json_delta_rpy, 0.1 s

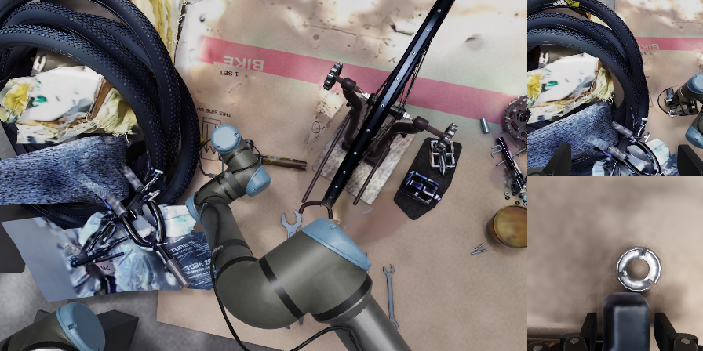R 612 134 26, -1 1 -100, -12 99 2, 50. L 375 434 752, 49 -1 -87, 0 -100 1, 87. Camera 381 -141 1217, 17 17 -97, 26 -96 -12

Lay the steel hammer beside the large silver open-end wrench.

{"right": {"position": {"x": 0.3, "y": -0.3, "z": -0.2}}}
